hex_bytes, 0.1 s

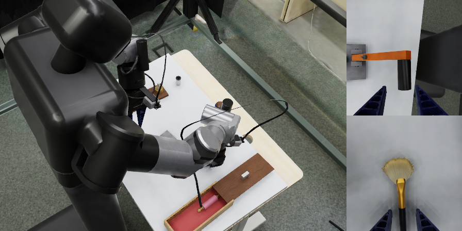R 140 1354 702, 0 100 -1, 34 -1 -94, 29. L -130 1167 748, 8 84 -53, -69 -34 -64, 36. Camera 1369, 0 83 56, 100 0 0

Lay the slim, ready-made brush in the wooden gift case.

802805802800800800BBA800800800800800800A30
